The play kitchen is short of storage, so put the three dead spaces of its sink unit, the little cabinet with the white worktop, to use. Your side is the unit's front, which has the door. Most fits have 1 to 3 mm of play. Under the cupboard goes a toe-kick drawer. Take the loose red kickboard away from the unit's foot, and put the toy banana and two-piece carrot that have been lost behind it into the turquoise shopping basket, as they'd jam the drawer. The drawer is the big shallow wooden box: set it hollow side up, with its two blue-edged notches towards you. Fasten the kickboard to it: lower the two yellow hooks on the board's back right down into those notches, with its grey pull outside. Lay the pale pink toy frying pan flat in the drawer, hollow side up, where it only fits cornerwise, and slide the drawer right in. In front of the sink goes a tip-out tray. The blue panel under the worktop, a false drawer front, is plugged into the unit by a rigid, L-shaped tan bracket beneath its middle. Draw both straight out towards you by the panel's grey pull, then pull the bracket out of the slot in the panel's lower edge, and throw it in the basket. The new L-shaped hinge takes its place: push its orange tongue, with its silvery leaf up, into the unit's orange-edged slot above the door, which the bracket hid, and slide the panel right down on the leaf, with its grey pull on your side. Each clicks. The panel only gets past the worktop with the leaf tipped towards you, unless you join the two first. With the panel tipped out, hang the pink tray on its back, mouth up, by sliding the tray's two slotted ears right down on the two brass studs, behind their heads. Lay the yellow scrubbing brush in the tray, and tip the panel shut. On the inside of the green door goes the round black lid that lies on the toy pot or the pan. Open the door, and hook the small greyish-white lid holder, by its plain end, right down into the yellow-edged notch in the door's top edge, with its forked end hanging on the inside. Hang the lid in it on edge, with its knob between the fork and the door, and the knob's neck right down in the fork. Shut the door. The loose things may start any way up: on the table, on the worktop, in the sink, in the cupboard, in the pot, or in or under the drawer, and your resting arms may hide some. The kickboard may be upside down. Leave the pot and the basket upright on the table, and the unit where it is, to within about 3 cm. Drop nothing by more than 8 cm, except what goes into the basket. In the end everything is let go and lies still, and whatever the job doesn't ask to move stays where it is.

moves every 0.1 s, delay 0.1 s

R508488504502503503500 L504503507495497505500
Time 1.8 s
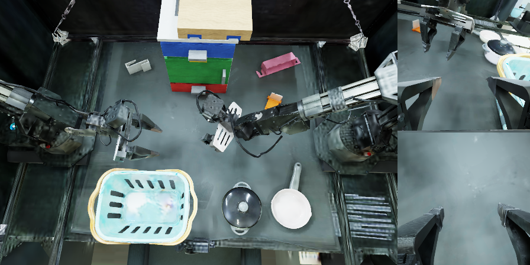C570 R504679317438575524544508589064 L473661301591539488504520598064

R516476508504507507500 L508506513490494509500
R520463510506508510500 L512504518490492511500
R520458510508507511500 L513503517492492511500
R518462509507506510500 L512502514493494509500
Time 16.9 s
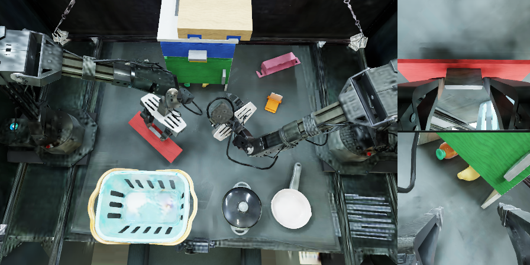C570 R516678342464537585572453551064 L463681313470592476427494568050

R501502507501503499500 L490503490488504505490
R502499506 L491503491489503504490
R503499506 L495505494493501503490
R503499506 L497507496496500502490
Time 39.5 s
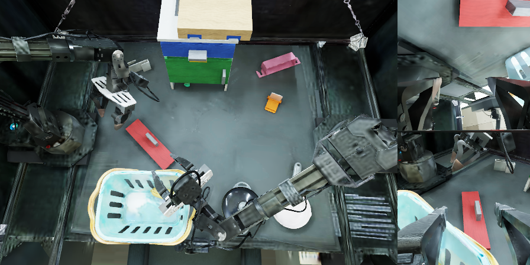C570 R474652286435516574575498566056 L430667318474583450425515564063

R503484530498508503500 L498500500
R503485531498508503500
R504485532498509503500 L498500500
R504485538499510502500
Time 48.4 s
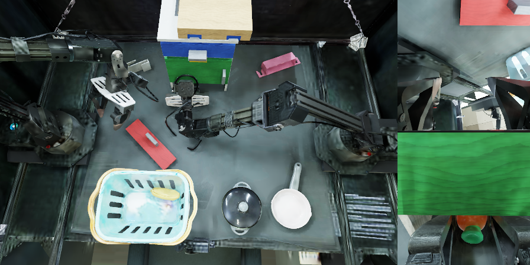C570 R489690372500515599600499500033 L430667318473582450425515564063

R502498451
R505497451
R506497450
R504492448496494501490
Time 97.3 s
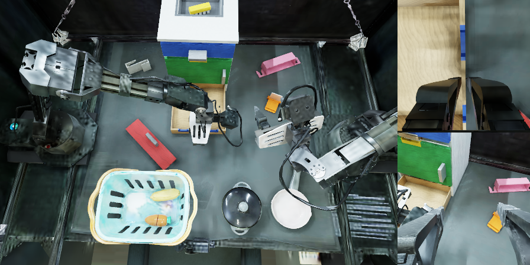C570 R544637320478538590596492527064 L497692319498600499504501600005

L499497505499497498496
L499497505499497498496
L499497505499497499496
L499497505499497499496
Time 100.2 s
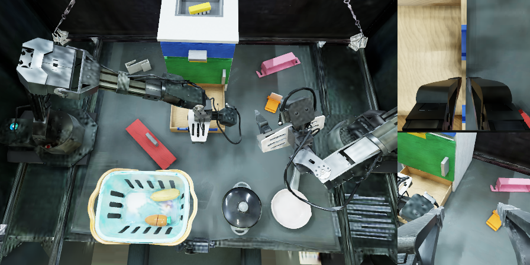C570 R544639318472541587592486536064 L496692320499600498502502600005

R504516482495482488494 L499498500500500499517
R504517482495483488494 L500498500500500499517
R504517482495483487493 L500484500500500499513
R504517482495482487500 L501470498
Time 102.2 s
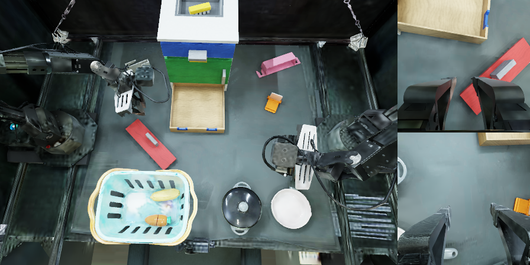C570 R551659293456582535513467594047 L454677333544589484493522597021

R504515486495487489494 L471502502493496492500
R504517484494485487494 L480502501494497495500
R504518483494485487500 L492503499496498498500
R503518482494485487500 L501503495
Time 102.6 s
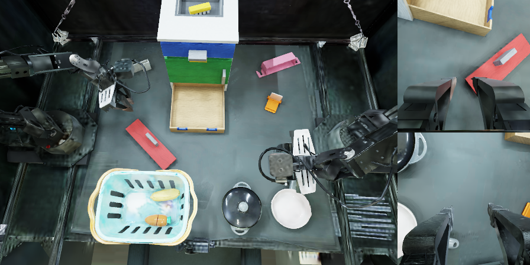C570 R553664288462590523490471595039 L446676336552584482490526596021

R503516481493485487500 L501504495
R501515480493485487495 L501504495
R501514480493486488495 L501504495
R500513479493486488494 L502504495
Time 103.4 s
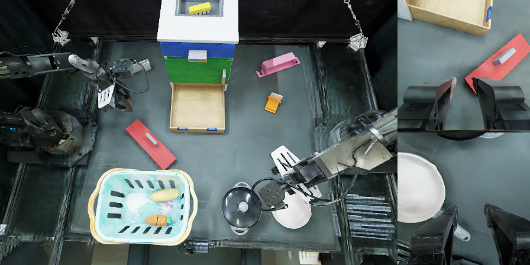C570 R557674276489599501444493582031 L446676336553583482490526596021

R498507487495494493495 L502504495497501501500
R498506488495493493495 L502504495
R498506488496493493500 L502504495498501501500
R498505490496495494500 L501504496
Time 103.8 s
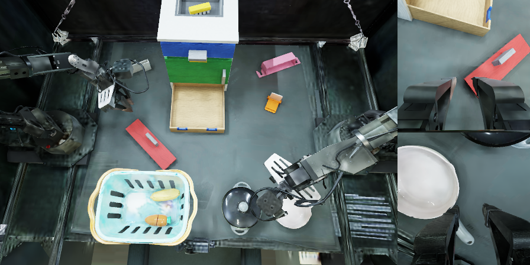C570 R558677273499600496433502575027 L446676335553583482490527596021

R498505491496496495500 L501505496498501502500
R497505492497496495500 L501505496498501502500
R497504491497496495500 L502504496498501501500
R497504491496496496500 L502504496497501501500
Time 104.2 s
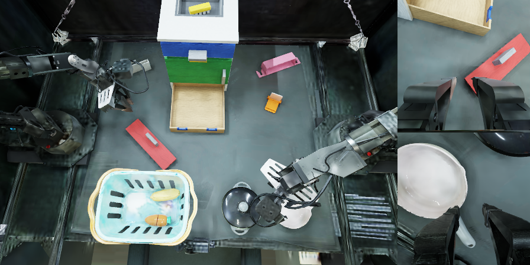C570 R559679270506600494428509569027 L445676336553583483490526596021

R496503492496498497500 L502504496497501501500
R496502494497500498500 L502504495498502501500
R495500496 L502504496498501502500
R495499497 L502504496498501502500
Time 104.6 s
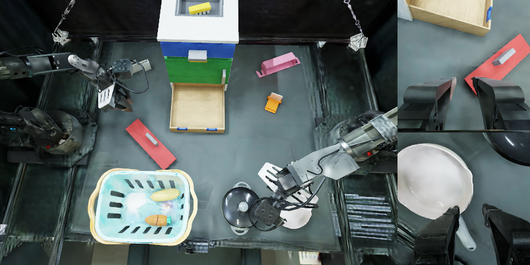C570 R560681269510599492425513565027 L446676336553583483490526596021

R495499497 L502504496498501501500
R495499497 L503504496
R495499497 L502504496498502501500
R496500498 L502504496498502501500
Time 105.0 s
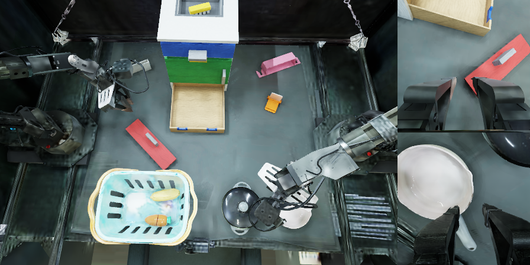C570 R559680269510599492426513565027 L445676336553583483490527596021

R497500498 L502504495498502501500
R498500499 L502504496498501501500
L502504495497501501500
L502504495497501501500
L502504495498502501500
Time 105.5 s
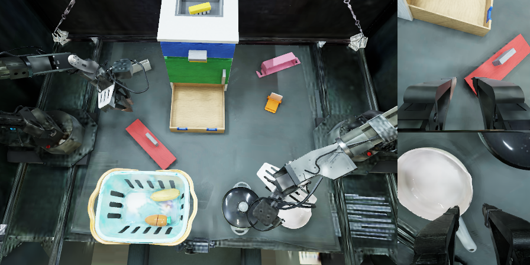C570 R559680268510599491426514566027 L446676336553583483490527596021

L501505496498502502500
L501505496498502502500
L502504496498501501500
L502504496497501501500
L502504495497501501500
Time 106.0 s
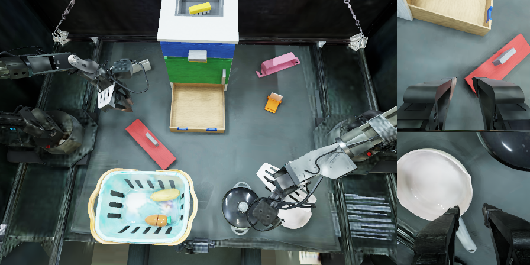C570 R558680268510599491426514566027 L446676336553583483490526596021

L502504495498502501500
L502504496498502502500
L502504496498502502500
L502504496
L503504496
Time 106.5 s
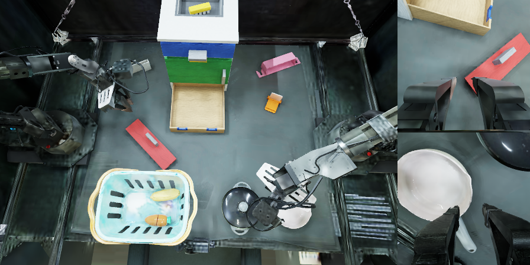C570 R558680268510599490426514566027 L445676336552583483490526596021

L503504496
L503504496
L503503496
R499508498 L503503496
R497514496499500501500 L503503496
R497512497 L503503496
R500512498 L503504496
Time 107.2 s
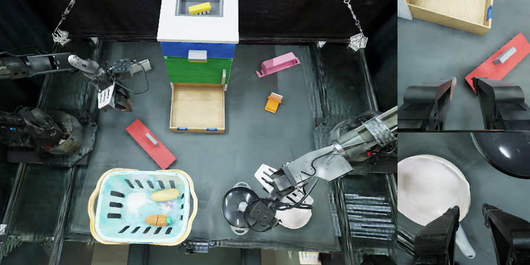C570 R557683267509599490426513566027 L445676335552584482490526596021

R504513500499499499500 L503502497
R505513500 L503501498
R505509501 L502502498
R505509501 L502501498
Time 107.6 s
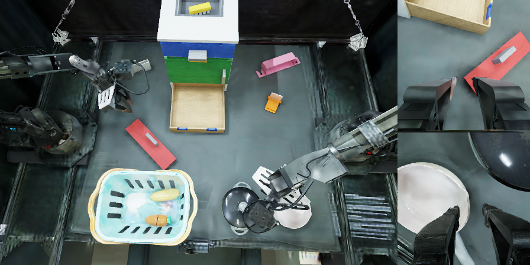C570 R556686266508599488426514565027 L445677335552584482491527596021

R505510501 L503501498
R505511502 L503501498
R506510501 L503501498
R506508501 L503501498
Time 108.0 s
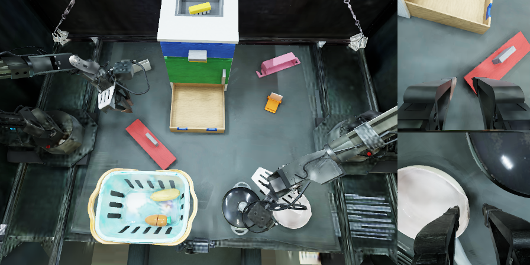C570 R556689266508599488426514566027 L445677335552584482491527596021

R506505501 L503501498
R506503502 L502501498
R506503502 L502501499
R505502502
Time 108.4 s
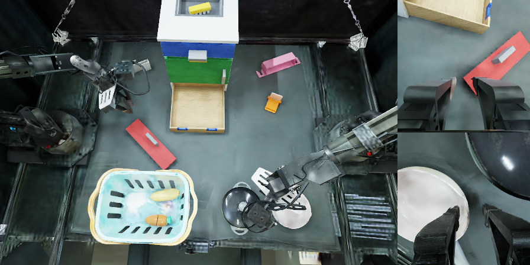C570 R556690266508599488426514566027 L445677335551584481491528596021

R505502502
R505502501
R505502501
R505502501
R505502501
R505502501
R505502501
R504502501
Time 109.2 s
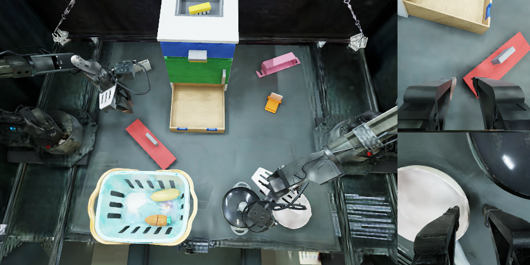C570 R557690267509599488426514566027 L446677335551584480491528595021

R502501500
hold
hold
R501500500500500500474
R501500500500500500474
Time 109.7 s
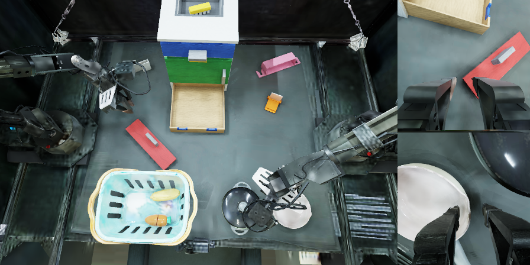C570 R557690267509599488426514566020 L446677335551584480491528596021

R501500500500500500487
hold
hold
hold
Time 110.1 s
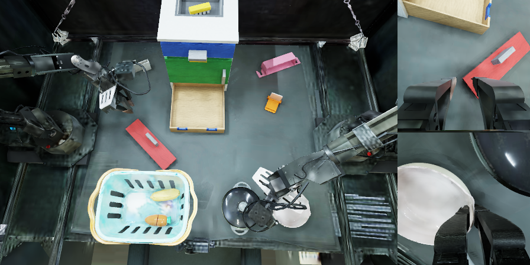C570 R557690267509599489426515566003 L446677335551584480491528596021

R499486501
R497473503500498501498
R486460511499494501498
R473453517498492502498
R466460524498491502498
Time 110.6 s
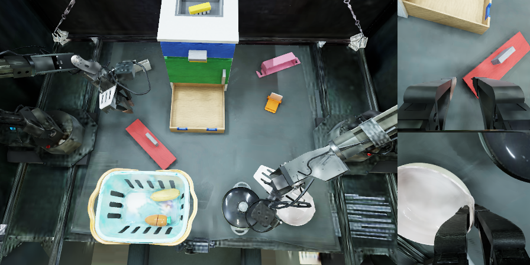C570 R557683269512599489422516561003 L446677335551584480491528596021

R465468526498490502498
R465474526498489502498
R475482519498493501498
R474489520499493501498
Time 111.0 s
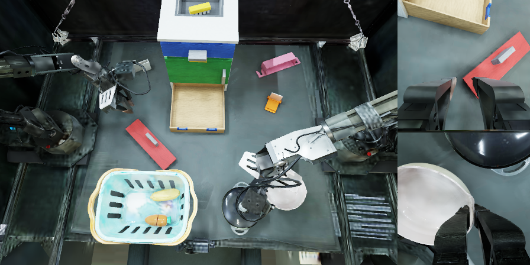C570 R547673277513599488415517549003 L446677335551584480491528596021

R470493523499490501498
R464495528498489501498
R472495522498493501498
R472496523499492501498
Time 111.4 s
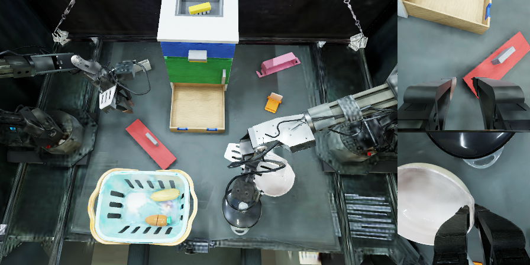C570 R538672285514598488409518537003 L446677335551584480491528596021

R469497524499489501498
R465499529499488501498
R473498523499492501498
R473498524499492501498
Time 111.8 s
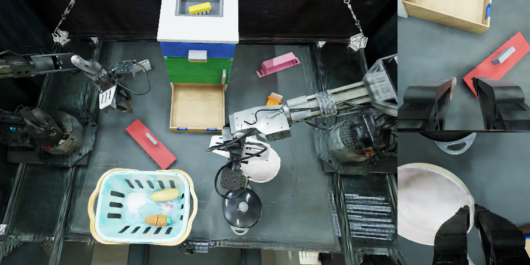C570 R529673293516598489405519524003 L446677335551584480491528596021

R469497525499489501498
R465497529499488501498
R473497524499492501498
R474496524499492501498
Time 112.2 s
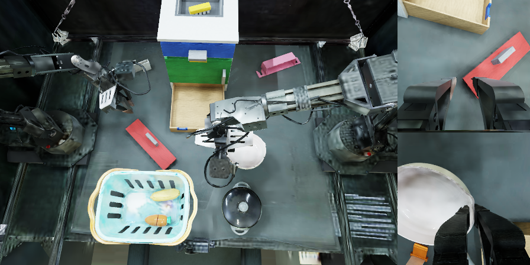C570 R520674301518598489402519509003 L446677335551584480491528596021

R470496526499489502498
R466496530499488501498
R474496525499492501498
R475495525499492501498
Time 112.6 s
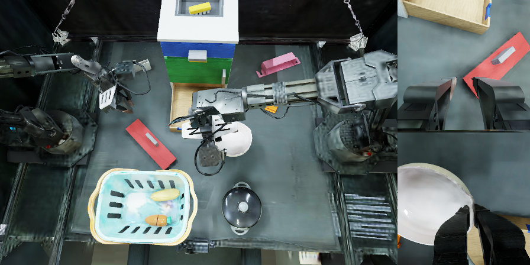C570 R511675308520597490402520495003 L446677335551584480491528596021

R471494527499490502498
R468495529499488502498
R468494531499489501498
R470493529500490501498
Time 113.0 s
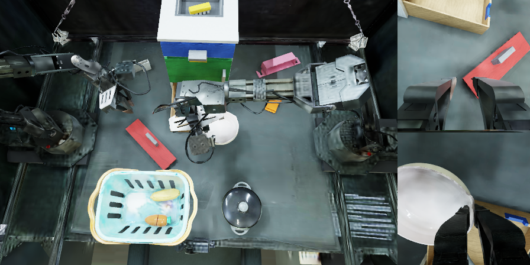C570 R502676316522597491404519480004 L446677335551584480491528596021

R476492525500492501498
R480492521500493502498
R483491518500494502498
R486491516500496502498
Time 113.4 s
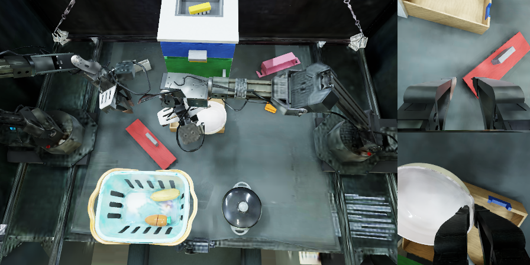C570 R494677323523597493407520469004 L446677335551584480491528596021

R488491514500497502498
R492490512
R496491509
R498493507501500501498
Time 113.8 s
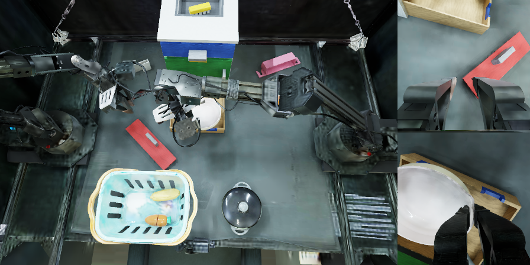C570 R491678326524597493409520465003 L446677335551584480491528596021

R499496506
R500497505500501500498
R500498505
R501498504
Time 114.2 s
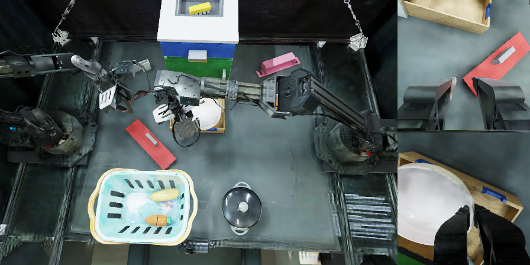C570 R491679326525597493409521464003 L446677335551584480491528596021

R499494505
R500493505
R500492505
R500492505
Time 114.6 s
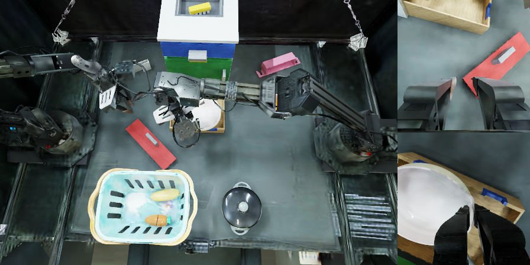C570 R491680326525597493409521464003 L446677335551584480491528596021

R500492505
R500491505
R500491505
R500491505
R500491505
R500491505
R500492504
R500492503
R499492501
R499493499
